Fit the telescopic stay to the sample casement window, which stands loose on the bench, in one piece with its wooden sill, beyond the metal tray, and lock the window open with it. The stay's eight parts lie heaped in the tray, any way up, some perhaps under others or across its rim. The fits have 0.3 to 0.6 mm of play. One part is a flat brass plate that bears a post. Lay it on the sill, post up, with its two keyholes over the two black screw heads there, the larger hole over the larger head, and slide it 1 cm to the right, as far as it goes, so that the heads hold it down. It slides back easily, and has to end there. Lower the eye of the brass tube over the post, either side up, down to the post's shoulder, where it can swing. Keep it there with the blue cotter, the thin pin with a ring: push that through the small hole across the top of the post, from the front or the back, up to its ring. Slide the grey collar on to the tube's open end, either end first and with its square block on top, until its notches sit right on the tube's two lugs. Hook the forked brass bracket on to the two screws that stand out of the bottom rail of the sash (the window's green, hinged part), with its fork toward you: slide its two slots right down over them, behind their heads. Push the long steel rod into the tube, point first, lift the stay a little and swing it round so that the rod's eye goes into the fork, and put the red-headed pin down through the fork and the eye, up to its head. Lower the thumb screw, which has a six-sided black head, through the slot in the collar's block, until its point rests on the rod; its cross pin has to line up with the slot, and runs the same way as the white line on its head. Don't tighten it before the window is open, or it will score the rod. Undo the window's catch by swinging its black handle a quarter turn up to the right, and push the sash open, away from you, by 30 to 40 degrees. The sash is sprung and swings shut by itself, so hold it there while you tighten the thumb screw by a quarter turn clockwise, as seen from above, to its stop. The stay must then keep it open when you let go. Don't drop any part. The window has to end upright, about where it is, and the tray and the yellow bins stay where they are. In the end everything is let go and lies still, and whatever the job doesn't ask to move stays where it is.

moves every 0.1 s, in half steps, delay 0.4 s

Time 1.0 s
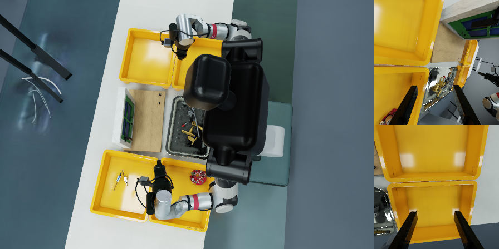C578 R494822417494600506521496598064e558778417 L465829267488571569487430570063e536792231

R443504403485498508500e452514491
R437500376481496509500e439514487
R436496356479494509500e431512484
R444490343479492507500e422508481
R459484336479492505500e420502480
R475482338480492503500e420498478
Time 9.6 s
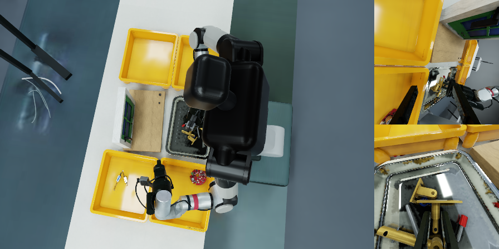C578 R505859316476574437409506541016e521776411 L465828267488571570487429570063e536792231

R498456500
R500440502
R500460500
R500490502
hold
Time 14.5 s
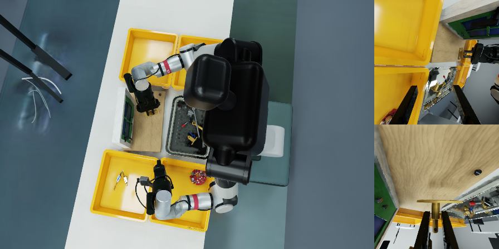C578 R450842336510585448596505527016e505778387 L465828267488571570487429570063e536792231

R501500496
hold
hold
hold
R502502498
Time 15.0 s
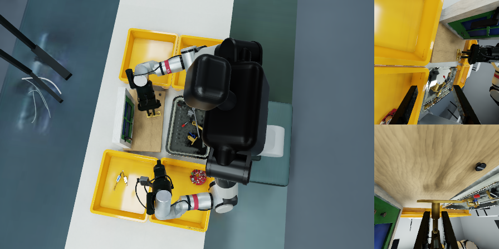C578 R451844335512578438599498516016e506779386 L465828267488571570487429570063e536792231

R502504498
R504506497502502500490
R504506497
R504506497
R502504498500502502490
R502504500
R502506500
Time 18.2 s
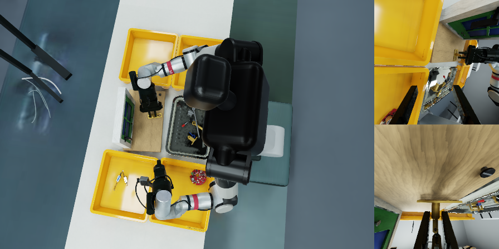C578 R453848334508579439599499513017e508781386 L465828267488571570487429570063e536792231

hold
R499496504
R500490510
R497472519
R496460525
R495458521
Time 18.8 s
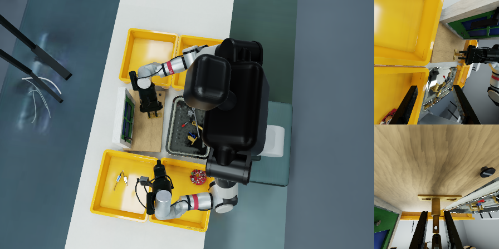C578 R453848335508579439599499513025e508781387 L465828267488571570487429570063e536792231

R498462514
R499478506
R498494502
hold
hold
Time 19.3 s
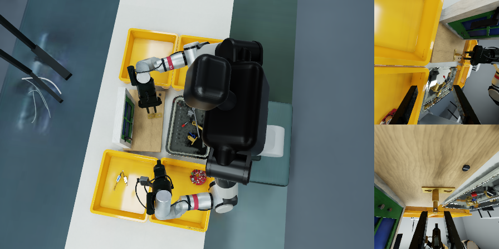C578 R452840339509579439599499513025e509780391 L465828267488571570487429570063e536792231

R499500496502498500500e496498499
R500500488508494499500e487492496
R500500476516490502500e476484491
R501502469525486504500e470478488
R503504469531482505500e463472485
R504506475536482509500e459466484
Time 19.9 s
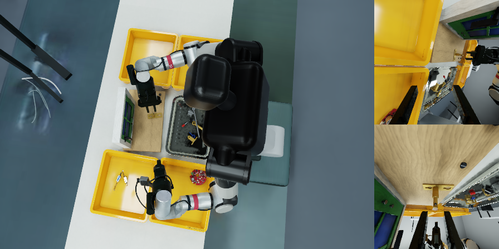C578 R452839339509580440599499514025e508779392 L465828267488571570487429570063e536792231

R502510486538482512500e461464484
R501512496541482514500e461462482
R497512507539486514500e463460483
R494510517535488515500e470464486
R491508524530490514500e476470489
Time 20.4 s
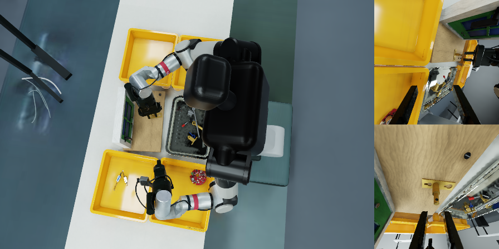C578 R453840332512593465597497526025e500772388 L465828267488571570487429570063e536792231

R493506519522492511500e483476493
R494504511511496508500e490484498
R497500507505498503500e496494501
R496498503
hold
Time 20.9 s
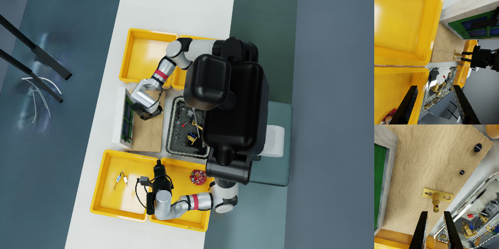C578 R453843335503600496594499535025e492764385 L465828267488571570487429570063e536792231

hold
hold
hold
hold
hold
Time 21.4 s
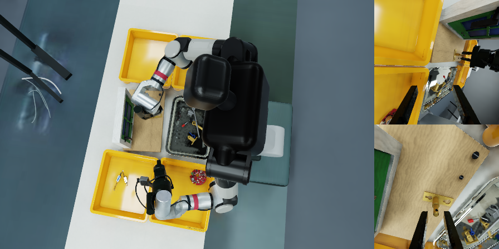C578 R452844336501600500593500536025e491762384 L465828267488571570487429570063e536792231

hold
R499510506500500500507
R498522512500498500507
R500524512
R503520506
R502520502
R504522501
R504522501
R502518502
R502512502
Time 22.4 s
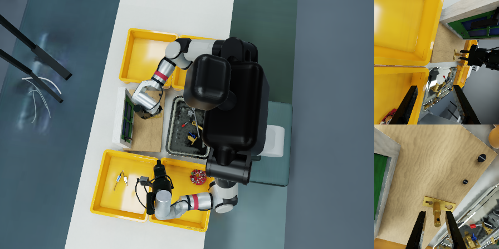C578 R451848338500600500593500537031e492764384 L465828267488571570487429570063e536792231

R502510500
R504510499
R504508501
R502504502
R502502502500500500469
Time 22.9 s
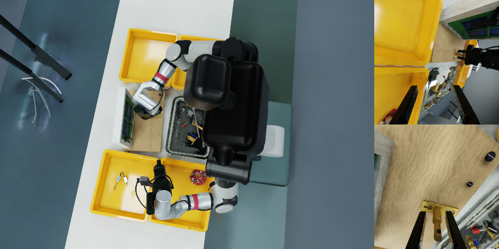C578 R451851338500600500593500537031e493765382 L465828267488571570487429570063e536792231

R502502500500500500469
R502502502500500500484
R502502502500500500485
R502502502500500500485
R502502502500500500485
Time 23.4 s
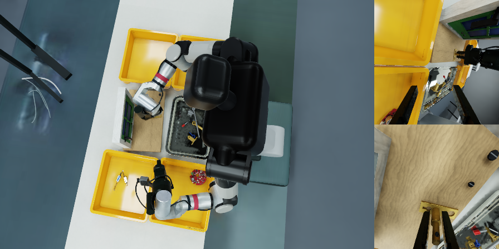C578 R452852337500600500593500537016e493766382 L465828267488571570487429570063e536792231

R502498502
R502492502
R500480502
R498472500
R496466499
R496464499
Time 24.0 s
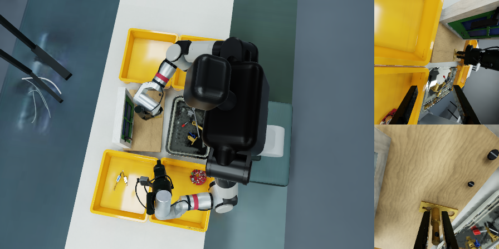C578 R452852338500600500593500537016e493765383 L465828267488571570487429570063e536792231

R496476499
R496490499
hold
hold
hold
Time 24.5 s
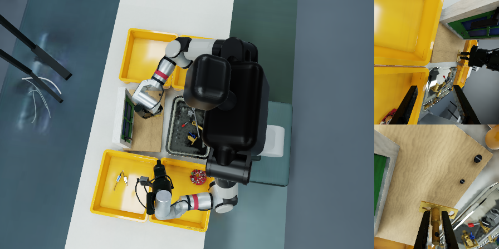C578 R452846338500600500593500537016e492763385 L465828267488571570487429570063e536792231

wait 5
R500498500500494502490e498496502
R505494503503478506490e496488513
R516492510503458508490e496476529
R531494518503442508490e496468541
R549496527505436505490e497462549
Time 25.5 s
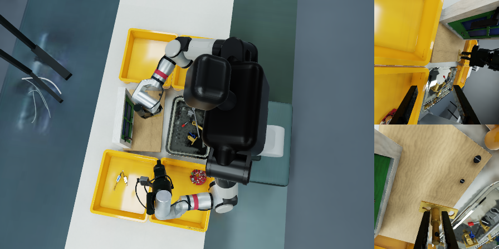C578 R452845338500600500593500538016e492762386 L465828267488571570487429570063e536792231

R563500531504436501490e501460548
R570502534504444497490e503462544
R565502531503458495490e503468536
R543502520501474496490e503480522
R518500509500490498490e501492510
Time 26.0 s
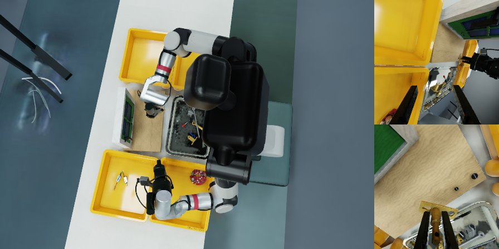C578 R460843342494600501565503576016e491755394 L465828267488571570487429570063e536792231

R505500503
hold
hold
hold
R500502500500498498490e500500500
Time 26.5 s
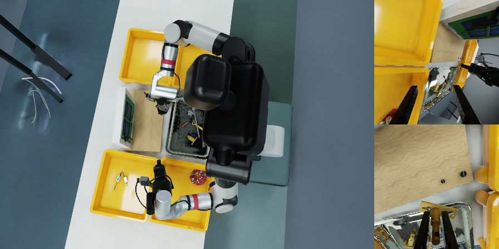C578 R471843347496600501543501590016e491750401 L465828267488571570487429570063e536792231

R499504504500492498490e498498498
R495506509502486498490e496494499
R492508515501478496490e496490499
R489508518501474496490e496488499
R485508524502472498490e494486499
R484508527502468498490e494484499
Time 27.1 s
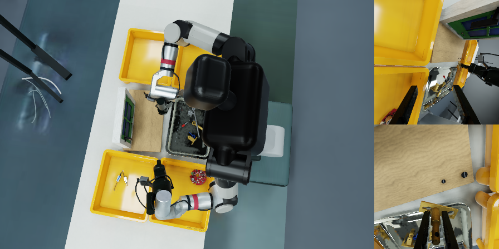C578 R471844347497600500539501592016e491749401 L465828267488571570487429570063e536792231

R480508529501468496490e493484497
R478506528502470498490e493484497
R474504528500470500490e493484497
R476504526500472500490e496484499
R476502526500478500490e496486499
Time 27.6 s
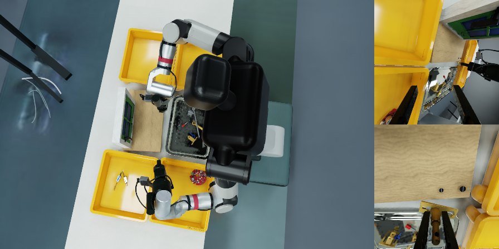C578 R468846353501600501512499599016e490746401 L465828267488571570487429570063e536792231

R479500519500480500490e496488499
R482498517500486502490e498492498
R489498510500492502490e498494500
R495500505e500498498
hold
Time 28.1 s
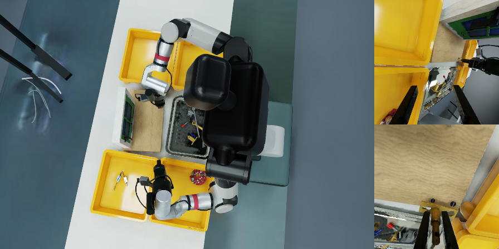C578 R462847359501600501486499599016e489742400 L465828267488571570487429570063e536792231

hold
hold
hold
R500502498
R500504498
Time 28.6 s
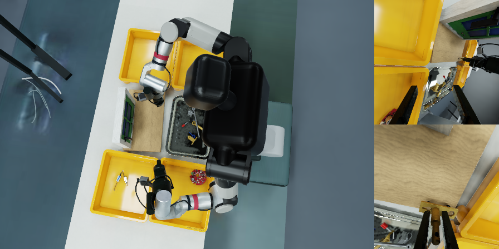C578 R460847361500600501481499598016e488741400 L465828267488571570487429570063e536792231

R502506500
R502506500e512522510
R502506500e512526512
R500504500
R498504502
R500504502
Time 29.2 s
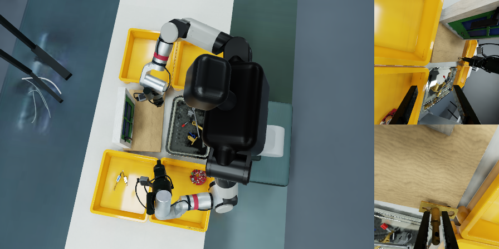C578 R460847360500600501481499598016e488741400 L465828267488571570487429570063e536792231

R500504500
R500506498498500498490
R502506498
R502504498
R500504498e507512505
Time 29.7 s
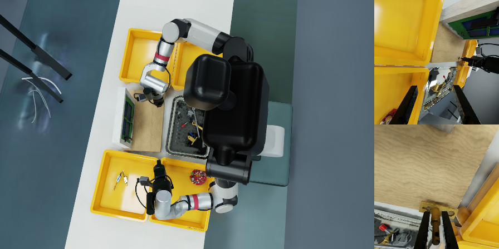C578 R460848360500600501481499598016e490745401 L465828267488571570487429570063e536792231

R500504500e507514505
R502506500
R500504500
R500504500
R500504500
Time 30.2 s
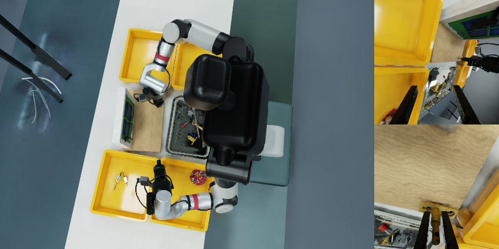C578 R460849360501600500481500598016e490746401 L465828267488571570487429570063e536792231

R500504500
R500506500
R500506500
R500500500
R500500500
